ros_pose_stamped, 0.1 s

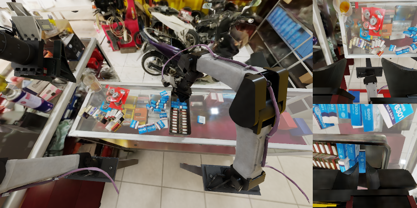R 361 -109 41, -21 34 -92, 97 -7 -24, 15. L 274 353 300, 47 -2 -88, -1 -100 1, 87. Camera 53 5 550, 47 5 -88, 6 -100 -2
right_pose: {position: {x: 0.3612, y: -0.1086, z: 0.0407}, orientation: {x: -0.729, y: -0.654, z: -0.036, w: 0.198}}
right_gripper: {position: 0.0153}
left_pose: {position: {x: 0.2737, y: 0.3531, z: 0.2998}, orientation: {x: 0.970, y: -0.005, z: 0.243, w: 0.008}}
left_gripper: {position: 0.0870}

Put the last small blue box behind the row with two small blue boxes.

right_pose: {position: {x: 0.3422, y: -0.0929, z: 0.0524}, orientation: {x: -0.715, y: -0.661, z: -0.058, w: 0.218}}
right_gripper: {position: 0.0000}
left_pose: {position: {x: 0.2738, y: 0.3531, z: 0.3000}, orientation: {x: 0.970, y: -0.005, z: 0.243, w: 0.008}}
